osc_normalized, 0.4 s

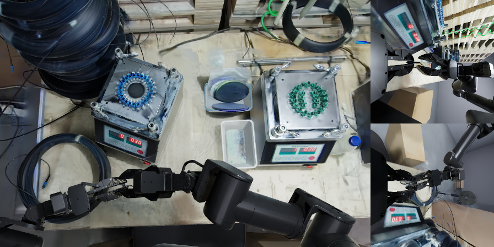R 210 192 230, 0 81 -58, 100 0 0, 25. L 207 202 188, 29 -90 -32, -95 -31 0, 9. Camera 197 16 1097, 21 0 -98, -2 -100 0

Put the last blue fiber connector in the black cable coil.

[0.020, -0.245, 0.144, 0.016, -0.182, 0.069, 0.53, 0.037, 0.193, -0.068, 0.164, 0.067, 0.037, 1.00]
